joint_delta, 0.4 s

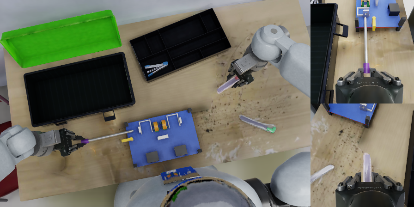R joints -29 30 -32 95 -11 -4 -73, 362 -287 84, -10 22 -97, 93 37 -1, 26. L joints -15 -16 109 -100 -29 -4 28, 274 270 46, 0 -50 -86, -100 0 0, 16. Camera 95 49 1343, 20 -4 -98, -21 -98 0

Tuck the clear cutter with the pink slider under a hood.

R540591443589413512426474 L500500500500500500500484
